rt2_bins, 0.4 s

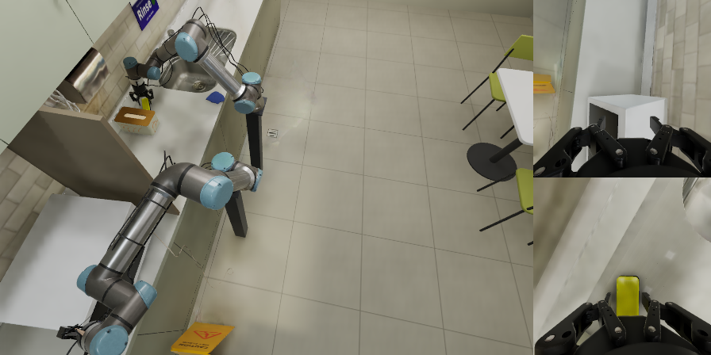R 708 -157 16, 10 6 -99, -85 -51 -12, 64. L 222 1077 318, 69 7 -72, 71 9 69, 88. Camera -353 928 1293, 10 -47 -87, -98 -21 0

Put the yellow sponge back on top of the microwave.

0 128 128 128 128 128 128 80 128 128 128 128 128 128 0
